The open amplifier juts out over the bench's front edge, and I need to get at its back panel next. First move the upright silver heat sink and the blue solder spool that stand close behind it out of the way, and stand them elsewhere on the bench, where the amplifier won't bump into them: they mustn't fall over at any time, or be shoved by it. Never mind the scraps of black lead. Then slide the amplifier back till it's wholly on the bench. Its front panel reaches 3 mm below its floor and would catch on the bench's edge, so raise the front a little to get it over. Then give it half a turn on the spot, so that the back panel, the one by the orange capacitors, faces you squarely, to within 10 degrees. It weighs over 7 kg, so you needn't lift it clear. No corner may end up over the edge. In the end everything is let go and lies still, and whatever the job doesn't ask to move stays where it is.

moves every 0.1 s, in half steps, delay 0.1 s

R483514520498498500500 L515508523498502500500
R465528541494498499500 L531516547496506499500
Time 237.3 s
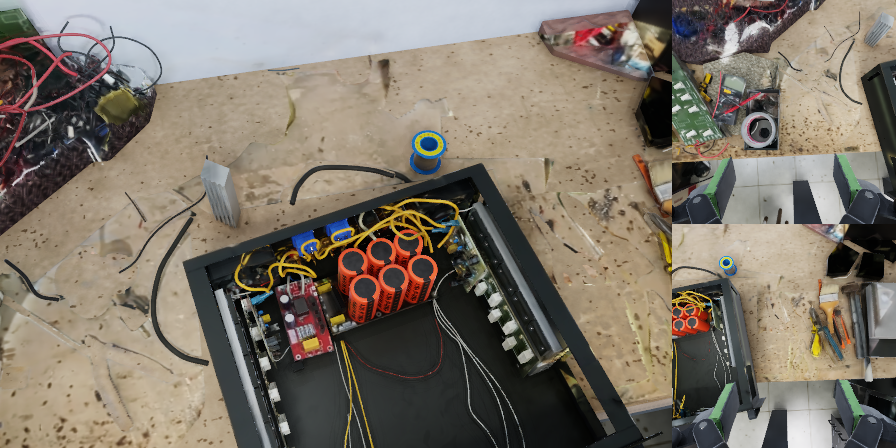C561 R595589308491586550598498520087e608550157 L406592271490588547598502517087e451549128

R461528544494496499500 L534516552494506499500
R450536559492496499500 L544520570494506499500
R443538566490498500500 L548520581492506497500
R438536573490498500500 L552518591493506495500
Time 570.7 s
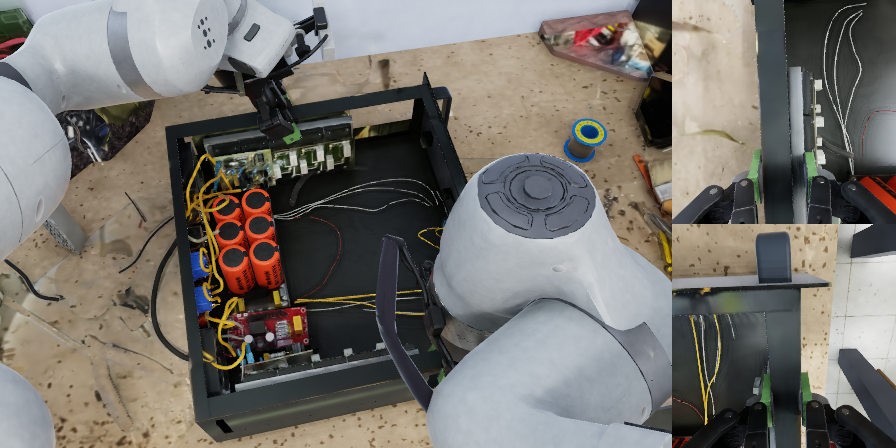C561 R529663300500600500522500402025e586524228 L485664382535593507521499402037e437577262

R537440522510496500490 L475404490504492503490
R537440522510494500490 L476404488502492502490
R539442522510494500490 L474404488502492502490
R539442522510494500490 L474406486502492502490
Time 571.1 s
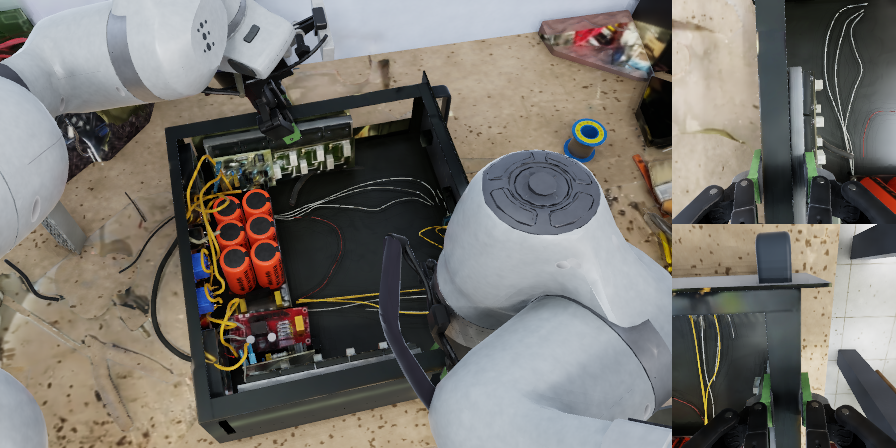C561 R530663300501600500523500403025e587524228 L485663382535593508522500403037e437576262

R539442522510494500490 L474406486502492502490
R539444522510494502490 L472406483502492502490
R539444522510494502490 L472406483501492504490
R537444522510494502490 L471406481499492504490
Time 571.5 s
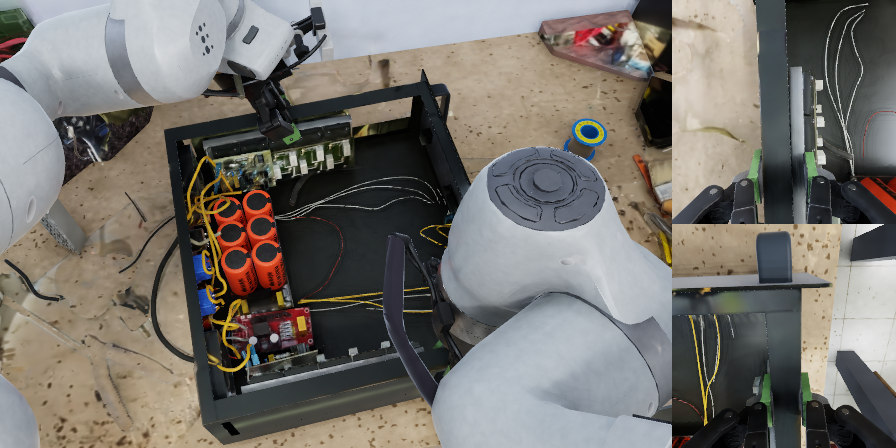C561 R531663300501600499525499403025e587524227 L485663382535593509524500403037e437575262

R537444522510494500490 L471406481499492504490
R537444522510494500490 L469406481499492504490
R537444522510494500490 L469406481499492504490
R537444522510494500490 L469408479499492504490
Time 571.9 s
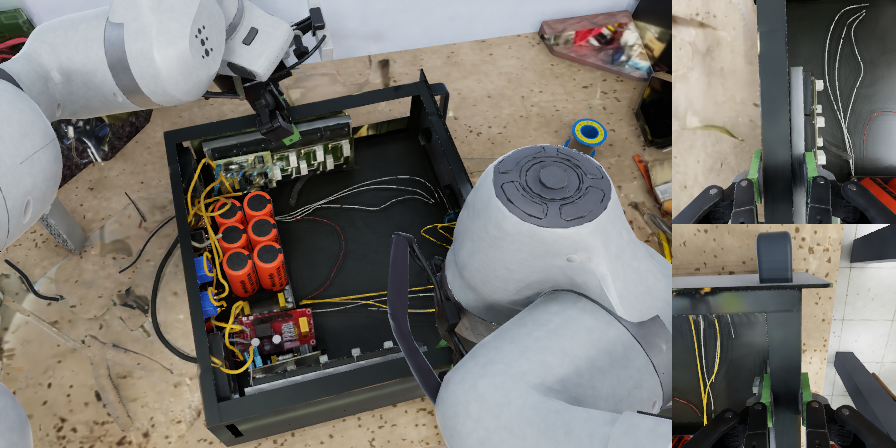C561 R531663300501600499526499403025e587524227 L484663381535593509525500403037e436574261

R537446522512492500490 L469408479499492504490
R539446522512492502490 L467408479499492504490
R539446522512492502490 L467408477499492504490
R539446522512492502490 L467408477499492504490
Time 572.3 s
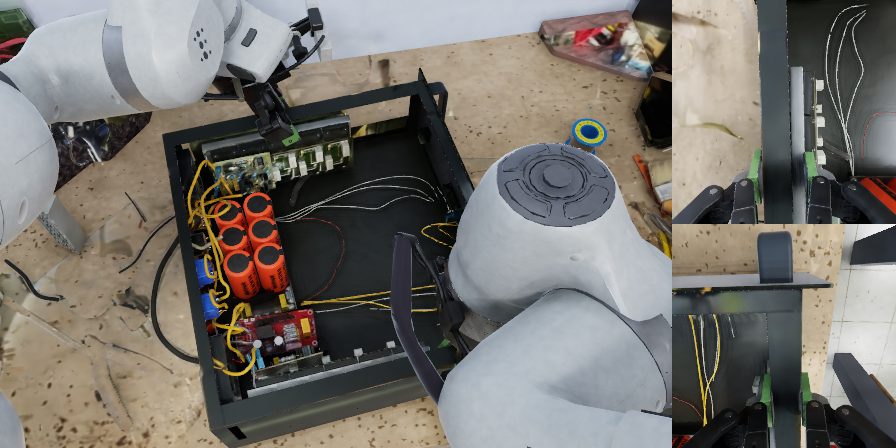C561 R532662300501600499528499404025e587524227 L484663381535593510527500404037e436573261

R500500500500500500490 L500500500500500500490
R500500500 L500500500
R490498496 L505498509
R477488494 L498492510
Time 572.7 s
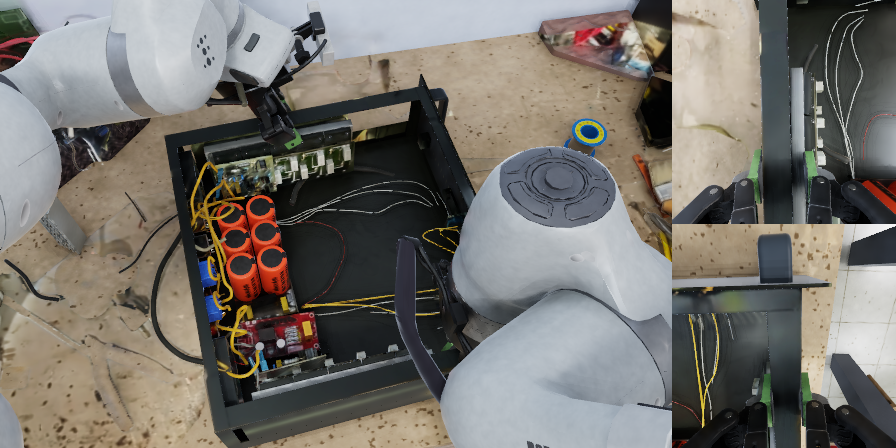C561 R533664300501600498528498404025e587524228 L485664380536593510528500404037e436572261

R467484493 L498490510
R467484493e497500491 L498490510
R467484493504498501529 L498490510500500500517
R467484493504498501529 L498490510500500500517
